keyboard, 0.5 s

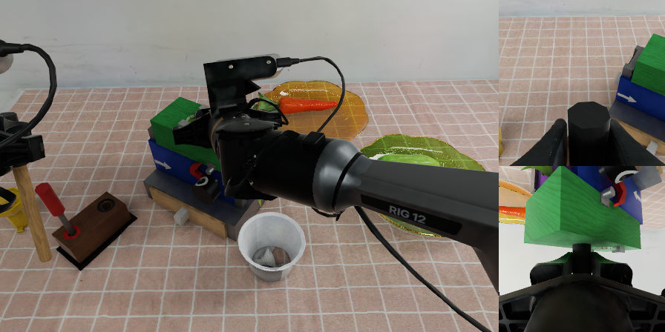R -53 335 434, -21 46 86, -97 0 -24, 24. L -254 233 282, 1 52 85, 100 0 -1, 20. Camera 529, -2 71 70, 100 3 0

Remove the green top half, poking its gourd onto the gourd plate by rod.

R> a6 r8 w2 k2 l3 x24 L> x20
